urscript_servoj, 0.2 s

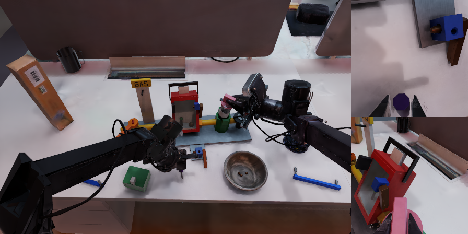R joints 3 107 74 14 -52 -23, 494 -125 188, 51 83 -22, 86 -50 10, 12. L joints -37 106 75 -36 6 -38, 334 32 52, 23 -32 -92, -3 -95 33, 12. Camera 0 1 707, 63 7 -77, 6 -100 -4
servoj([0.0499, 1.8656, 1.2843, 0.2484, -0.9112, -0.4032]) # right
rq_move(220) # right
servoj([-0.6476, 1.8420, 1.3054, -0.6314, 0.1020, -0.6598]) # left
rq_move(219) # left

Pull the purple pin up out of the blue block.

servoj([0.0518, 1.8689, 1.2933, 0.2558, -0.8857, -0.3987]) # right
rq_move(255) # right
servoj([-0.6070, 1.9820, 1.5135, -0.9882, 0.1818, -0.8908]) # left
rq_move(255) # left
